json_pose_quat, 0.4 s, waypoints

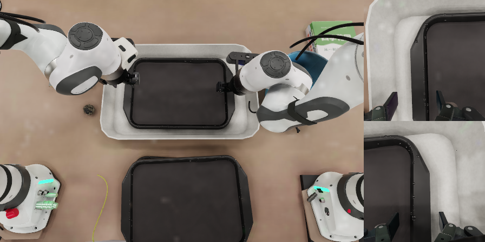R 372 -175 34, 24 10 -97, 2 -99 -10, 66. L 361 221 95, 14 0 -99, 1 -100 0, 62. Camera 1 3 860, 28 1 -96, 2 -100 0
{"right": {"position": [0.372, -0.175, 0.034], "rotation": [0.052, -0.991, -0.005, -0.121], "gripper": 0.066}, "left": {"position": [0.361, 0.221, 0.095], "rotation": [0.002, -0.998, -0.007, -0.070], "gripper": 0.062}}

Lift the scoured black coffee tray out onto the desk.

{"right": {"position": [0.372, -0.175, 0.029], "rotation": [0.051, -0.991, 0.000, -0.122], "gripper": 0.065}, "left": {"position": [0.366, 0.221, 0.026]}}
